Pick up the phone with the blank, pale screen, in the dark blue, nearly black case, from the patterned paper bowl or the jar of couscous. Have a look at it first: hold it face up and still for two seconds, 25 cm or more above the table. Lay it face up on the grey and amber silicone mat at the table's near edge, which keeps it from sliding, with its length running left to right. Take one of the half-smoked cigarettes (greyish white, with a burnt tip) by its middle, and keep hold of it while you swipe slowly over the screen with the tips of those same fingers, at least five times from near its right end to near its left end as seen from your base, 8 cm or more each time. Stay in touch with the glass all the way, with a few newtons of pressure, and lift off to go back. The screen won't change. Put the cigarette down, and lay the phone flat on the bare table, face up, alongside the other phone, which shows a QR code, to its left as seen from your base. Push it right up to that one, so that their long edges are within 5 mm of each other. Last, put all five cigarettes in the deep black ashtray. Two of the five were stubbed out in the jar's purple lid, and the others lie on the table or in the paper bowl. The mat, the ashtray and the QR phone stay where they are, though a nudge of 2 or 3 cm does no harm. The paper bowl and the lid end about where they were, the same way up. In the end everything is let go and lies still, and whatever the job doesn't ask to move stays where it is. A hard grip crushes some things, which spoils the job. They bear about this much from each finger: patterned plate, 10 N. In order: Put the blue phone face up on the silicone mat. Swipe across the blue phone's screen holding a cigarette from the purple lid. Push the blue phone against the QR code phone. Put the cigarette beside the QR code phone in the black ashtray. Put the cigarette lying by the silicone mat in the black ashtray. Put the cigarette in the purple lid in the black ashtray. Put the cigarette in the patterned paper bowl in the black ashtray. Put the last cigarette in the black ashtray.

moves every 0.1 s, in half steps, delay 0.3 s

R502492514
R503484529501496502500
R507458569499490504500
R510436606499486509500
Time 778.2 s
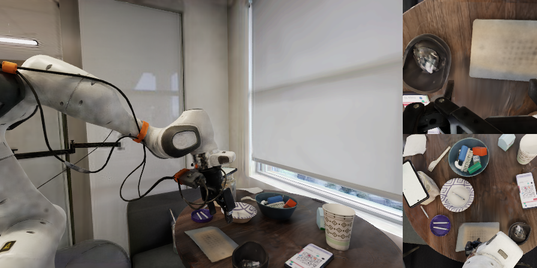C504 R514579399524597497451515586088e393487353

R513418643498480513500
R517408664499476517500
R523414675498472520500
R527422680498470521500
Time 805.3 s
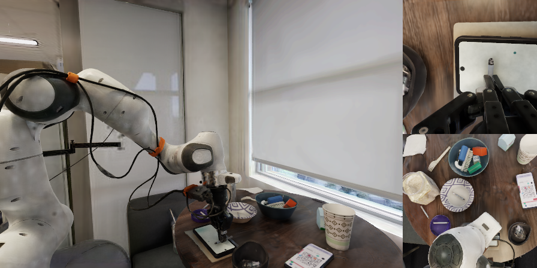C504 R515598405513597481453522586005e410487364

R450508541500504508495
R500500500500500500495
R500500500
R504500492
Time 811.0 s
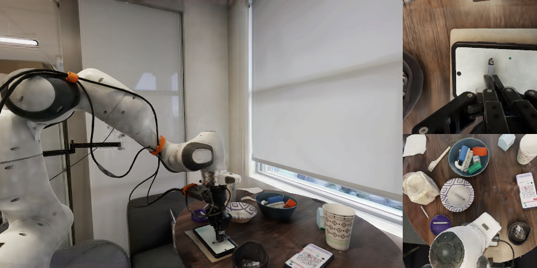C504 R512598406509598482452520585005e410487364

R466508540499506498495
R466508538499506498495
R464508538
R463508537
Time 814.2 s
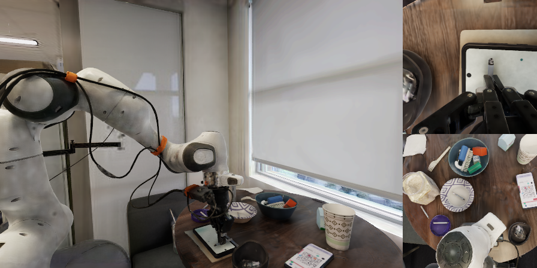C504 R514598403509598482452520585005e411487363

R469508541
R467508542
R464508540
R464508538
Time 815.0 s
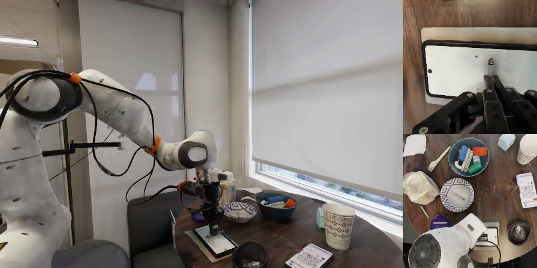C504 R507598415510598482452521585005e409487365

R461508535
R467494527
R474478518
R503470484
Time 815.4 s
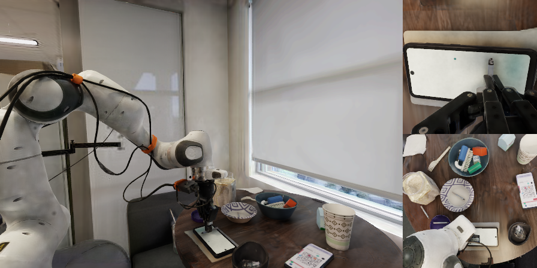C504 R503598420510598481452521585005e408487365

R533462456501506497495
R569470405
R596482363
R597504355
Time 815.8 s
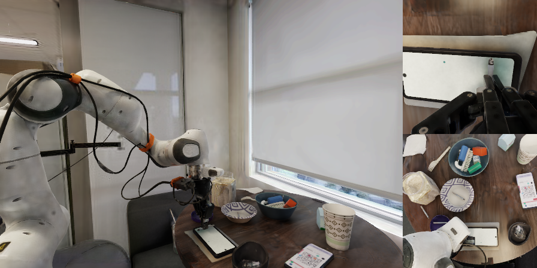C504 R502596420510598481453521586005e407487365

R589522368
R561524420
R538522467498496494495
R522516497498496494495
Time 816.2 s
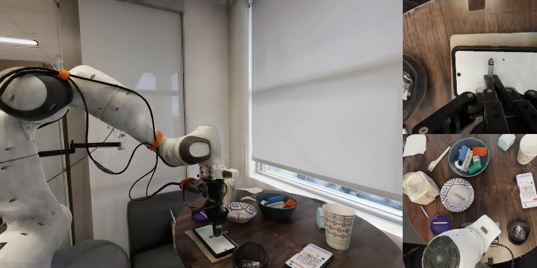C504 R512594402508598482455520587005e407487362

R517510507498496494495
R516506505498496494495
R516506505498496494495
R514506506498498494495
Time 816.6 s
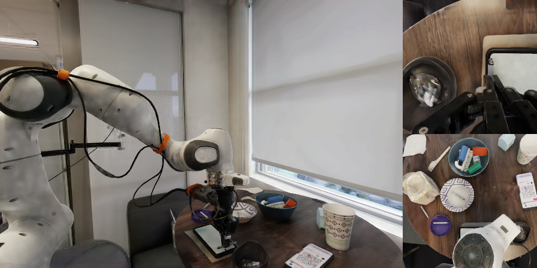C504 R516596394507598482455519587005e410487362

R509506503
R504504501
hold
hold
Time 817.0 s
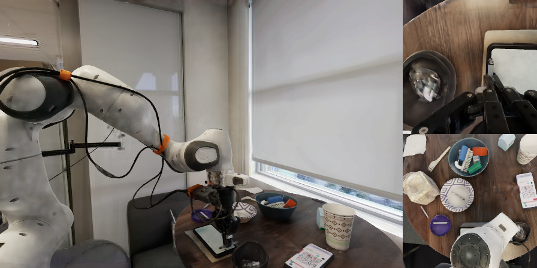C504 R518596395510598481453521586005e410487362

hold
hold
hold
R498506501
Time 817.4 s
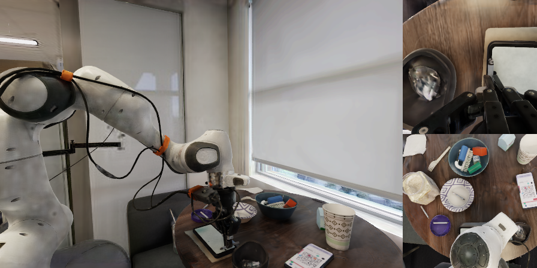C504 R519596395510598481454521586005e411487362

R498512501
R498516501
R497520499
R496520501
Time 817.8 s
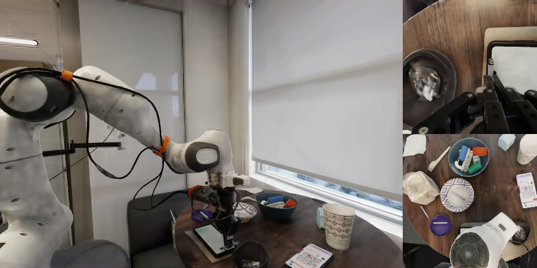C504 R519597395510598481455522587005e411487362

R496518501
R492514509
R488514516
R481512527
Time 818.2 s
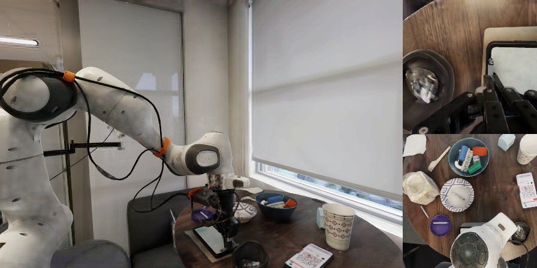C504 R519598395510598481455522587005e412487362

R475512535
R471510541
R467508542
R465508542
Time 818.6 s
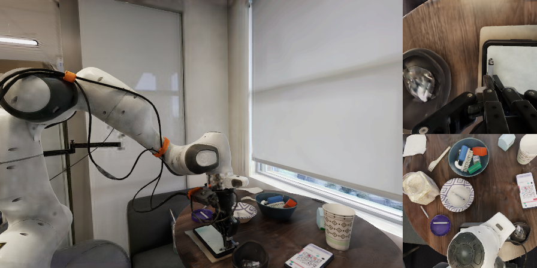C504 R518598398511598481455522586005e412487362

R462508541
R462508539
R459508538
R457508536502500506495
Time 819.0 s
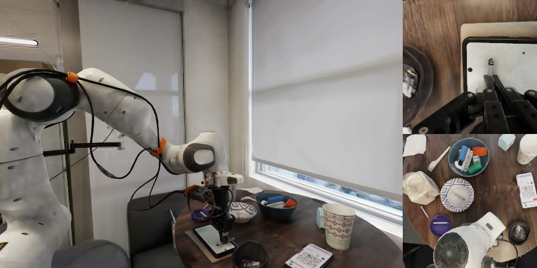C504 R516598403512597481455523586005e411487363

R455508537502502506495
R452508536500502508495
R449508537500502508495
R446508536500502508495
